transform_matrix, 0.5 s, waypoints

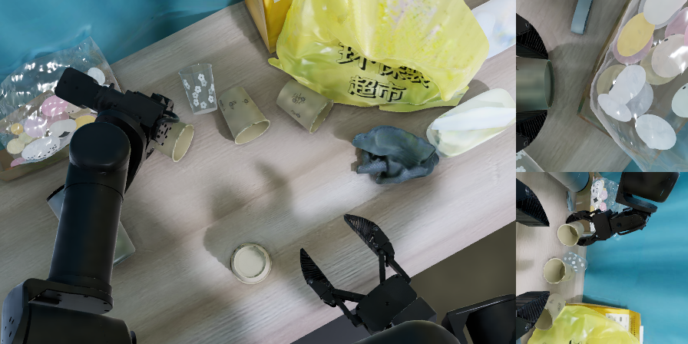R 190 -113 193, 94 17 -29, 18 -98 0, 76. L 499 44 27, 13 -4 -99, 58 -81 11, 59. Camera 187 1 1099, 15 -8 -99, -47 -88 0
right matrix: 0.285 0.176 0.942 0.190 0.047 -0.984 0.169 -0.113 0.957 -0.004 -0.289 0.193; gripper: 0.076
left matrix: 0.803 0.582 0.133 0.499 0.591 -0.806 -0.043 0.044 0.083 0.113 -0.990 0.027; gripper: 0.059

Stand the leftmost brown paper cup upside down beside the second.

right matrix: 0.292 0.172 0.941 0.190 0.051 -0.985 0.164 -0.113 0.955 0.000 -0.297 0.193; gripper: 0.077
left matrix: 0.802 0.582 0.132 0.501 0.592 -0.805 -0.048 0.042 0.078 0.117 -0.990 0.080; gripper: 0.054
